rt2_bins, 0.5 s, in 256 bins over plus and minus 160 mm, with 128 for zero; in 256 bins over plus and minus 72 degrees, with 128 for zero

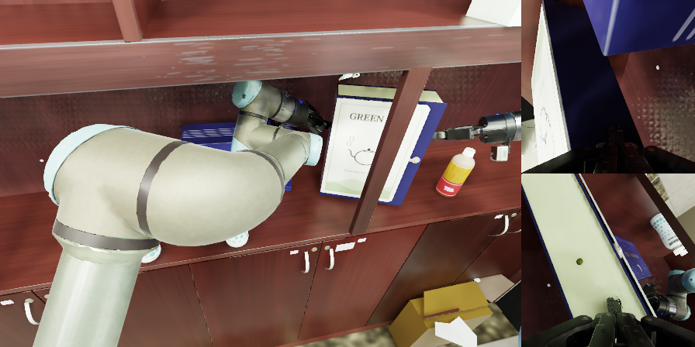R 609 -373 272, 43 84 -33, -72 54 44, 0. L 738 -100 267, 20 -85 -48, 95 6 30, 1. Camera 49 247 688, 75 -15 -64, -19 -98 1

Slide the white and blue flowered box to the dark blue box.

0 148 172 128 129 128 142 255 86 189 129 127 128 139 254
